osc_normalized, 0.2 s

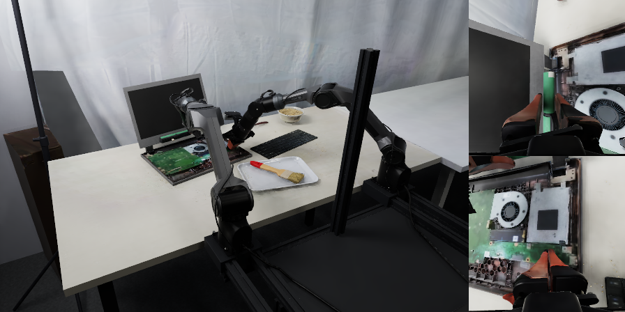R 478 60 27, 42 31 -85, 25 -94 -22, 0. L 620 155 69, 56 -35 -75, -82 -11 -56, 18. Camera -639 630 665, 78 -41 -48, -47 -88 0

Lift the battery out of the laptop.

[0.000, 0.000, 0.000, 0.000, 0.000, 0.000, 1.00, -0.001, 0.000, 0.005, 0.003, -0.003, 0.000, 1.00]
